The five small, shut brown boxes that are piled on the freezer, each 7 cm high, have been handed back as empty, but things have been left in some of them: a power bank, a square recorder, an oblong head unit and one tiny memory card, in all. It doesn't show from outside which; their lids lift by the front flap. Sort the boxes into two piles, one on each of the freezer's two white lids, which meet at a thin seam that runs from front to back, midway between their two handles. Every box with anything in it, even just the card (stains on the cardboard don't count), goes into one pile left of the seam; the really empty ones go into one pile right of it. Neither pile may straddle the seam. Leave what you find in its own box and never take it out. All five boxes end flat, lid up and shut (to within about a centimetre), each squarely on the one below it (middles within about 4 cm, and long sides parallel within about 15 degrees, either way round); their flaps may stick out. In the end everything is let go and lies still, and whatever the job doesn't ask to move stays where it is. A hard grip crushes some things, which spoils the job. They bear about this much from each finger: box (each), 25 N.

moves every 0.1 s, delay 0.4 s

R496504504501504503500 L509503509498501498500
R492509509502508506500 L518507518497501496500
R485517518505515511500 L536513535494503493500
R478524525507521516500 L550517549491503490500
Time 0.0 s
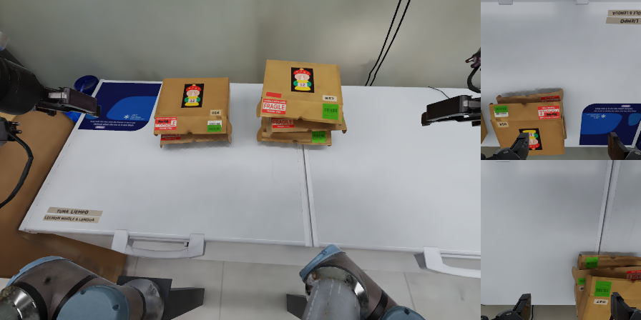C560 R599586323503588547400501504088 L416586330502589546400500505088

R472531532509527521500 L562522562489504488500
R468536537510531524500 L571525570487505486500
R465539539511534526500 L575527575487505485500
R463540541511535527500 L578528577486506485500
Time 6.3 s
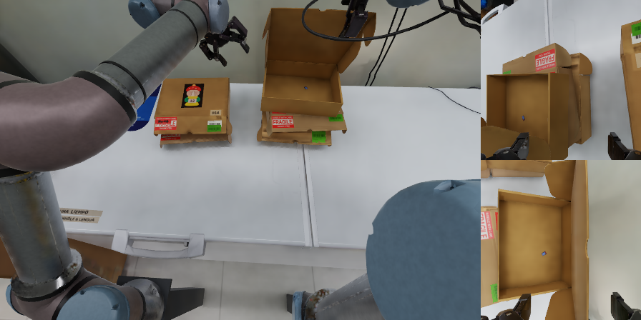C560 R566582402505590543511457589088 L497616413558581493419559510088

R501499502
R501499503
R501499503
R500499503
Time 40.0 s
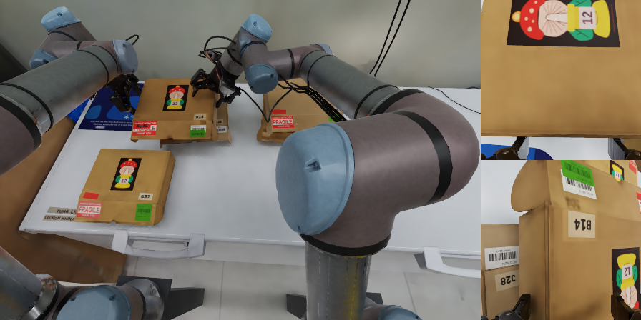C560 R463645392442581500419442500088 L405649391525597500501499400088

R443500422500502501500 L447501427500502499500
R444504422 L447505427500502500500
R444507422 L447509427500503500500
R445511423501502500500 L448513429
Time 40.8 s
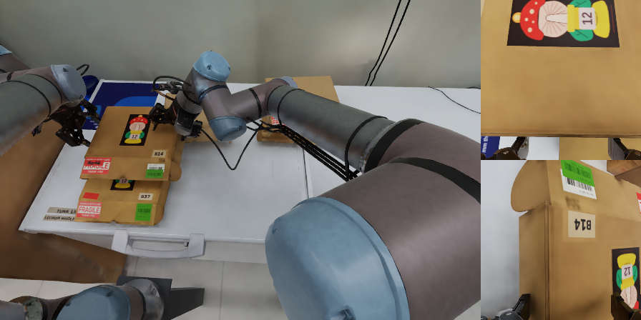C560 R437645355442581501419442503088 L379648356526597499498499400088

R479515470 L482517473501501499500
R486518481 L489518483
R492520488 L494520490
R495515493 L497516495
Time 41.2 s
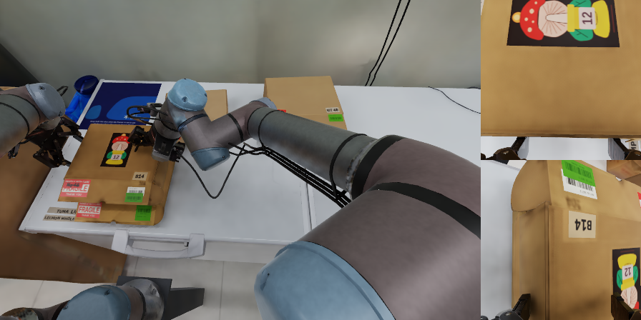C560 R426649340442582503419442504088 L368653341525597498497499400088

R497511496 L499512497
R498506497 L500507498
R499502498 L501503499
hold
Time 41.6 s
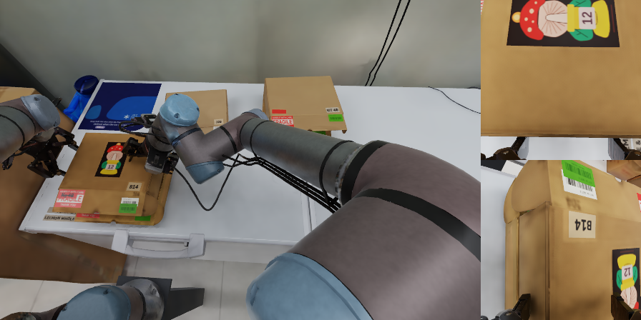C560 R423653334442581503419442503088 L365657336526597499496500400088

hold
hold
hold
R506497499 L494497500
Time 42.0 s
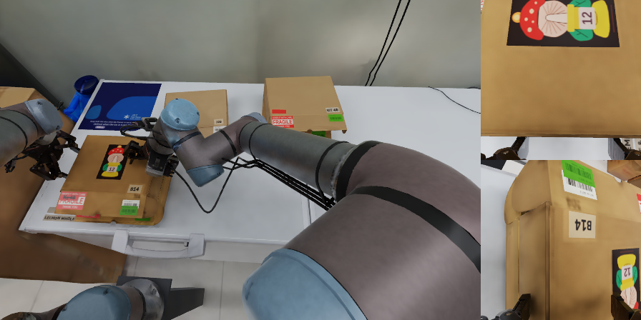C560 R422655334442581503419442503088 L364659336526597499496500400088

R512494498 L487494500
R515480498 L484478500
R516466499 L482463501
R516457499500501501500 L488454502
R516451500 L494449504501502500500
R525456503500505501500 L510454510503505500500
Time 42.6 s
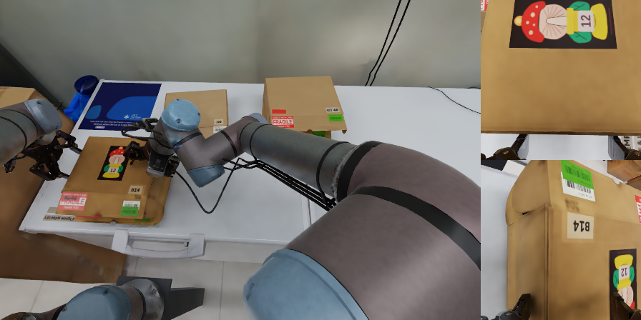C560 R423655333442581503419442503088 L364659336526596499496500400088

R533462506501508501500 L524461515504509499500
R552474511502515502500 L548471525507514497500
R569485515502520503500 L567479533509519496500
R583493519503524503500 L582485540511522495500
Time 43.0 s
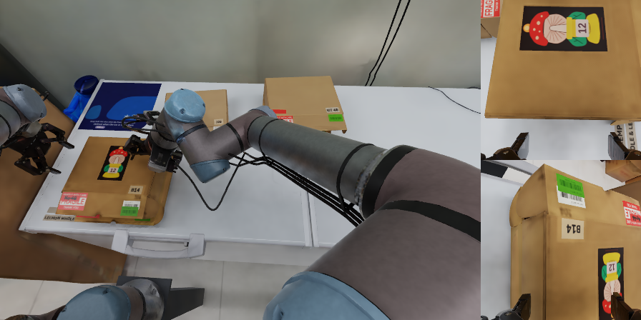C560 R427646333442581503419441504088 L361650336527596499495500400088

R593498521504527504500 L592489543513525495500
R599501522504529504500 L598492545513526494500
R602502522504530504500 L601492546514527494500
R603503522504530504500 L602493546514527494500
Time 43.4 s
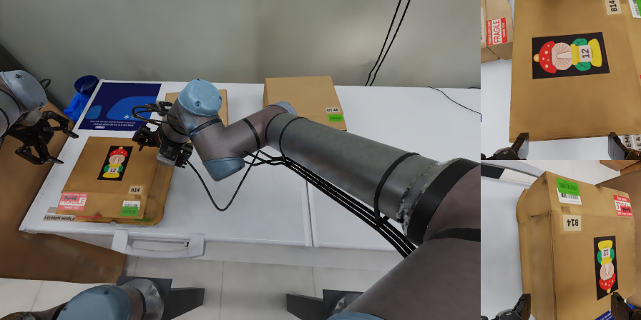C560 R438639336441580510421440511088 L370642342528596501485505401088

R604503523504530504500 L602493546514527494500
R604503523504530504500 L602493546514527494500
R604504523504531504500 L603495546513527494500
R604504522504531504500 L603494547513528494500
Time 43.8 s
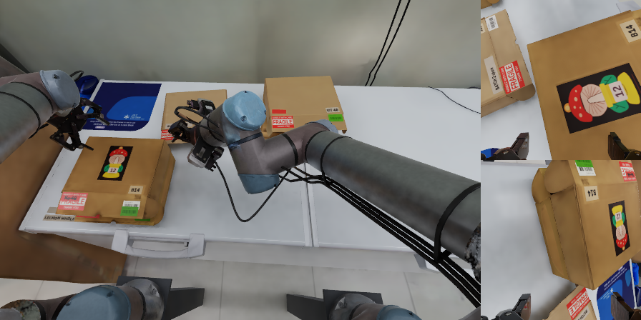C560 R461639342443578526427437527088 L392641353533594504465516408088

R604504522504531504500 L603493548514528494500
R605504522504531504500 L603493548514528494500
R605504522504530504500 L603493547514527494500
R605504522504530504500 L603493547514527494500
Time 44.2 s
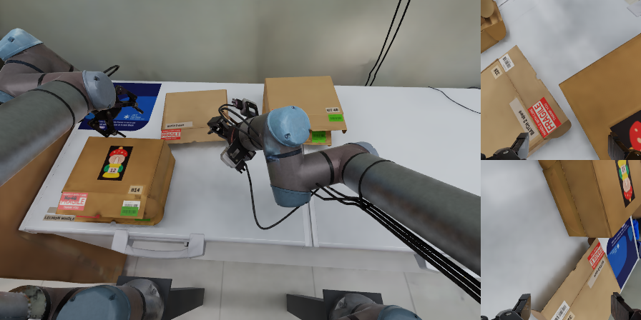C560 R486640348449575542438434542088 L417639365539592507447528420088

R605504522504530503500 L603493547514527494500
R605504522504530503500 L603494547513527494500
R605504522504531503500 L603494547513527494500
R605504522504531504500 L603494547513527494500
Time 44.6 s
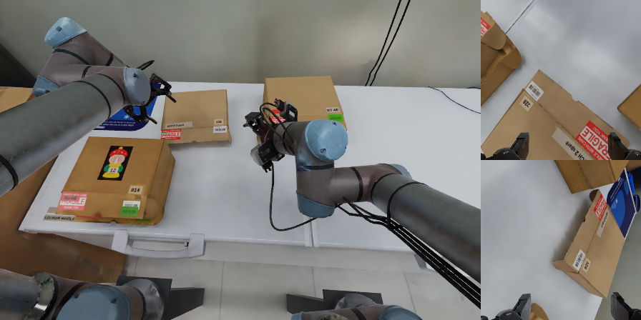C560 R510641355459572557453430554088 L441638377545589508432540438088

R605504522504531504500 L603494547514528494500
R599504520504529504500 L598494545513526494500
R594504519504527504500 L594494543513525494500
R578504515503523503500 L578495536511521495500
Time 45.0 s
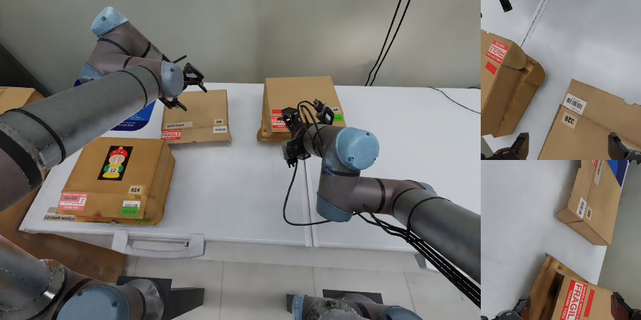C560 R536642361473569568470427562088 L465637389551586506423549460088

R564503512502518502500 L565496530509517496500
R543503507501513501500 L544497520506512497500
R527501504501508501500 L527498512503507498500
R515500503501504501500 L514498507502504499500
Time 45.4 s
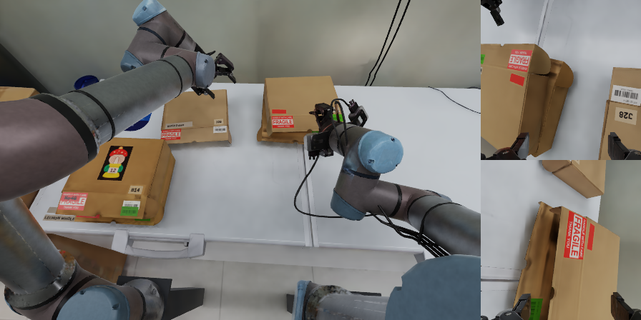C560 R559643367488566575488424564088 L489635400556583504419556483088

R508500501 L507499503
R504500501 L503499502
L502499501
hold
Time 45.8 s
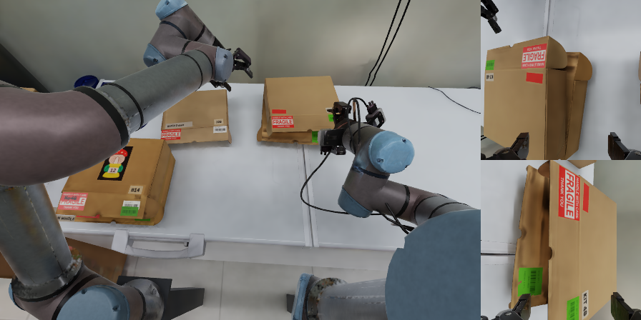C560 R571644369497565576497424564088 L501635406559581502419559495088

hold
hold
hold
hold
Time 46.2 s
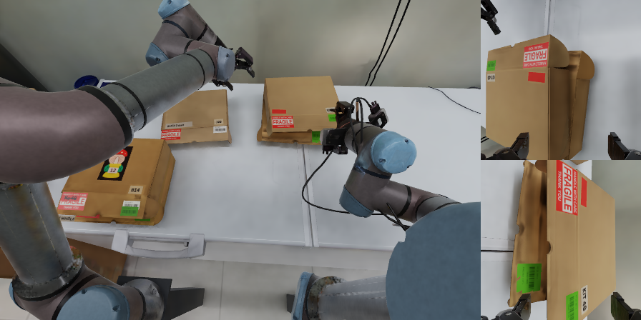C560 R573644369497564577498423564088 L502635406559581502419559497088

R499511504
R500523510
R500531518
R500536526
R500530534
R500523540
R499510536
R499500531
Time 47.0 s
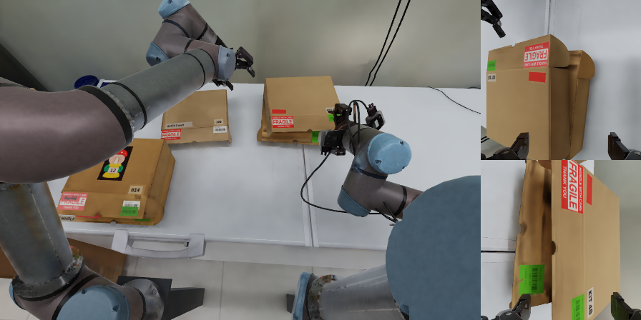C560 R573648371497564577498423564088 L502635406559581502419559497088

R499484521500499499500
R499472512
R500455507496499499500
R500441505494500499500
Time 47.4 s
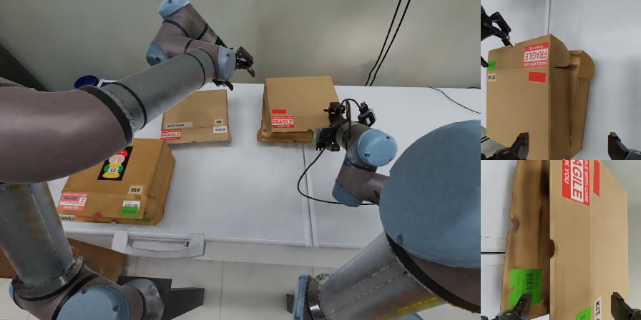C560 R573654380497564577498423564088 L502635406559581502419559497088

R500427508489500499500
R499418513485500499500
R499413521482500499500
R498411529480500499500
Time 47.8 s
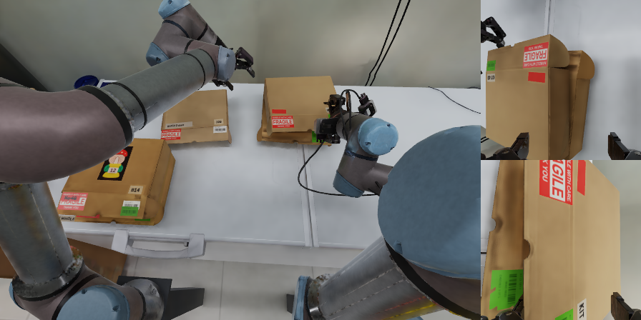C560 R572649384497565576498424565088 L502635406559581502419559497088

R498413538479500499500
R497416546478500499500
R497422555478500500500
R497430561478500500500
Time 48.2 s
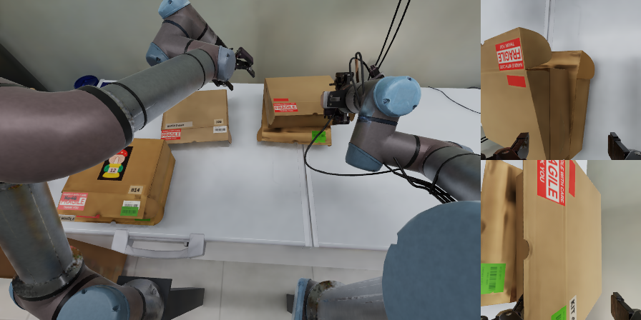C560 R573631387497573568497432573088 L502635406559581502419559497088

R497440562482500500500
R497448560486500499500
R497458556491500499500
R497464553495500499500
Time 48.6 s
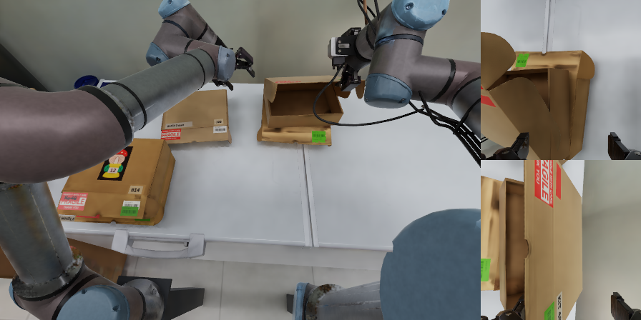C560 R572611398498584554497446584088 L502635406559581502419559497088

R498480528
R499494503500500500500
R500509475
R501519455503500500500
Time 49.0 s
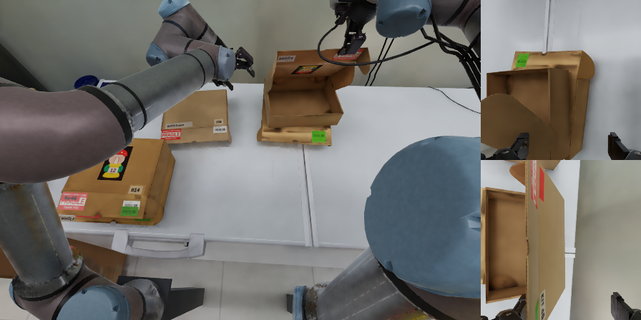C560 R571598413498591542497458591088 L502635406559581502419559497088

R501519450503500500500
R501519451503500500500
R501513464
R501508477
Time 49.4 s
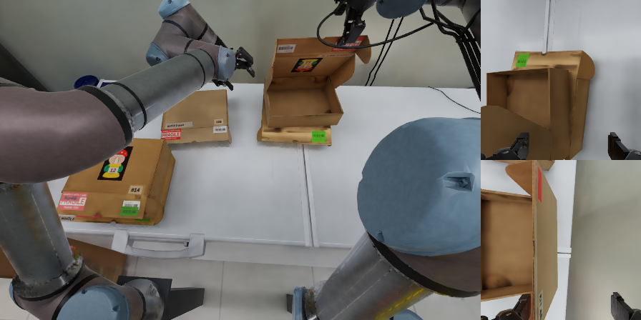C560 R571596416498591541497459591088 L502635406559581502419559497088

R500504487
R500501494
R500499497
R500498499
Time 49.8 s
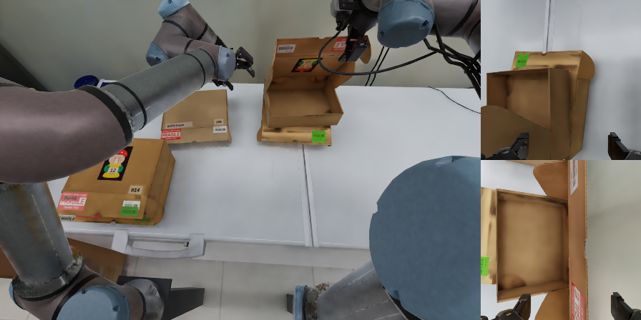C560 R571601405498590543497457590088 L502635406559581502419559497088

R500498499
hold
hold
hold
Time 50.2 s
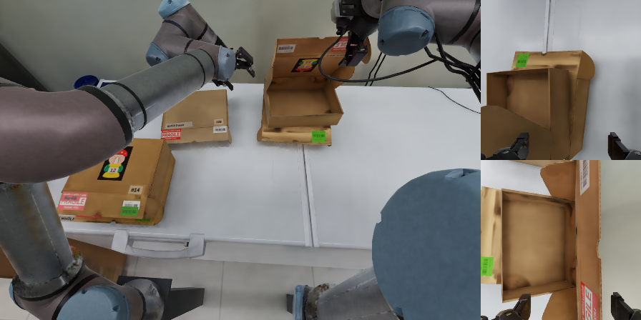C560 R572602403498590543497457590088 L502635406559581502419559497088

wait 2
R501508490499499500500
R501516479497499500500
R501529463496499500500
R501539450495499500500
R502550443495500500500
R502557440496500500500
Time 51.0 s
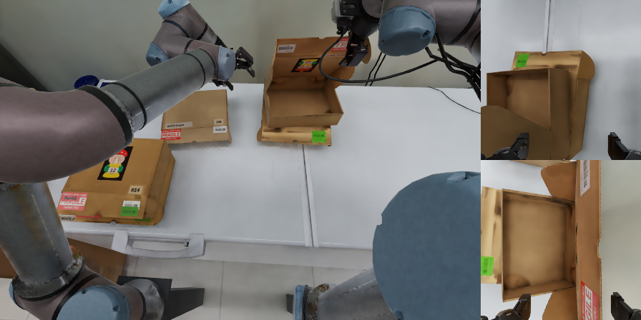C560 R572602402498590543496457590088 L502635406559581502419559497088

R502565442497500500500
R501570446497500500500
R501575452
R501578458497500500500
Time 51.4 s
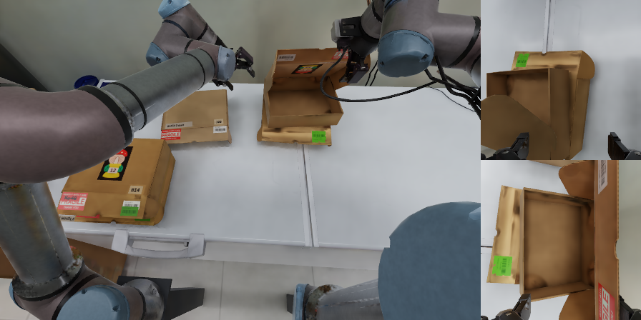C560 R572610391498592540496460591088 L502635406559581502419559497088

R500579466
R500578473497500500500
R500570481
R500564487
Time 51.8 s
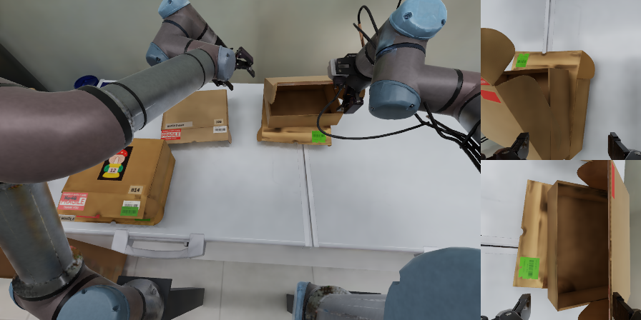C560 R573626379498593538496462592088 L502635406559581502419559497088

R500555492
R500549495498500500500
R500535497
R500524498
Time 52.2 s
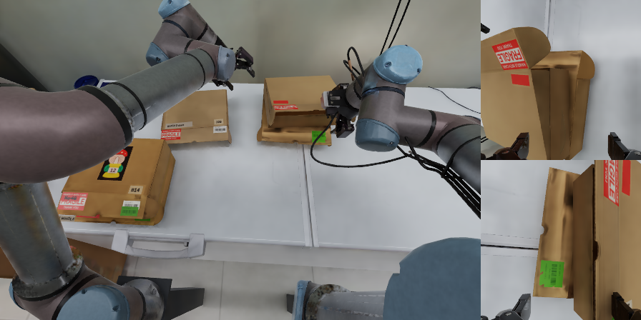C560 R573644372498593536496464593088 L502635406559581502419559497088

R500502499
R500484499
R501466501
R502451504499500500500
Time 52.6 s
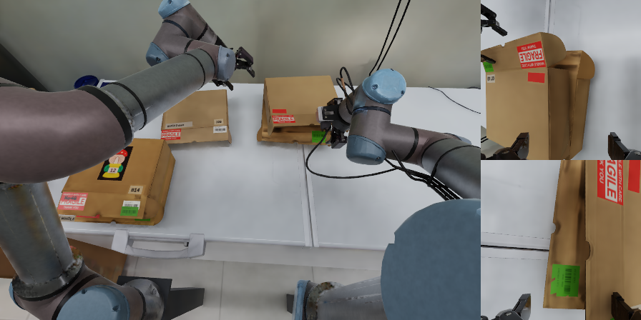C560 R573656370498594535496465594088 L502635406559581502419559497088

R508452513497500502500
R513457522494499504500
R523471540490499507500 L510502500
R532483555486498510500 L520503501
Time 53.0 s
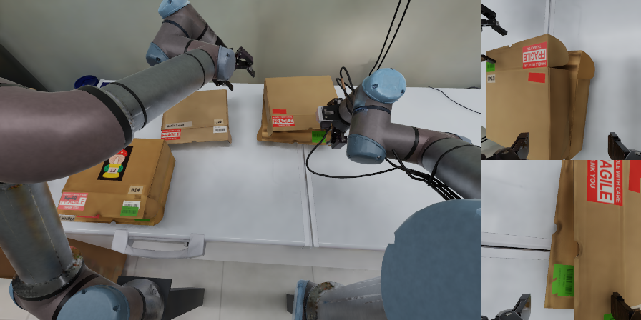C560 R573654370498594534496466594088 L502635406559581502419559497088

R541496570482498513500 L539506501
R547505581479497514500 L556510501
R549510583479497515500 L565511501500499500500
R549512582479497515500 L569512501
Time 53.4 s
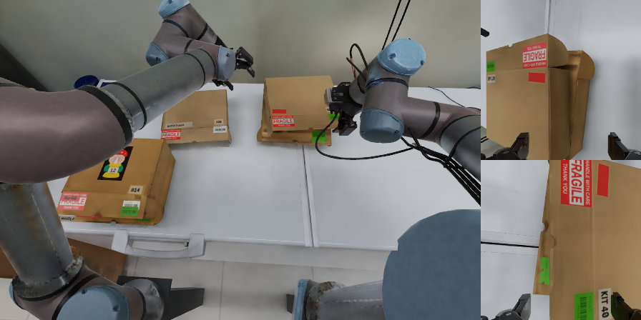C560 R576643375496595530496470595088 L503634406559581502419559497088

R541512569482498513500 L562510501
R534511557485498511500 L553509501
R523508538490499507500 L537507501
R514506523494499504500 L523505500
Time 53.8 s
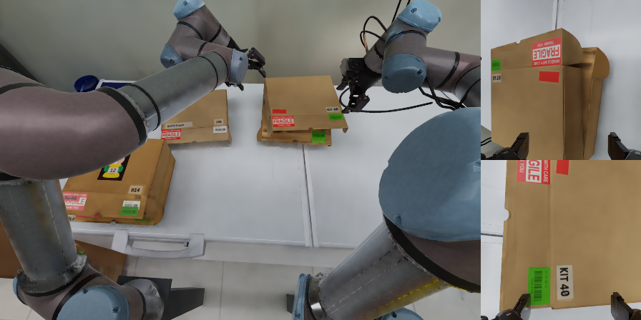C560 R586643394485598514496485599088 L514636407559581502419559497088

R507504512497500502500 L513504500
R503503506 L507503500
R501502502 L504503499
R501502501 L503502499
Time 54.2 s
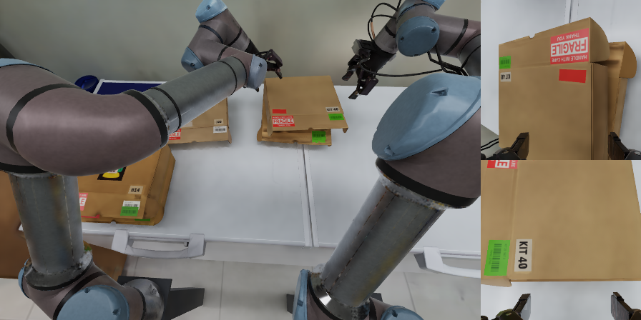C560 R595645409476597501495498600088 L526638408559581503419559496088

L502502499
hold
hold
hold
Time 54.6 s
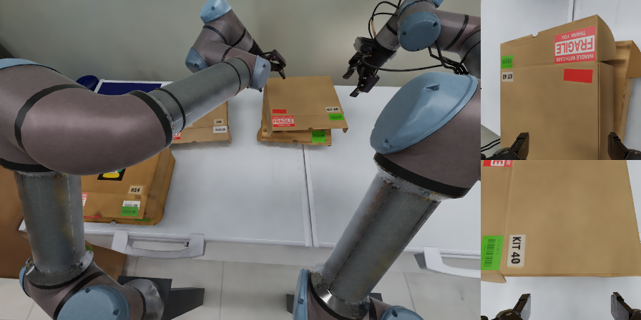C560 R596646411475597499495500600088 L529638408559581503419559496088

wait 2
R499510500 L500512500
R498519499 L501523499
R497533499 L502539499
R496543499499499500500 L503552498500499500500
R494542499 L506551498
R492538499 L507547498
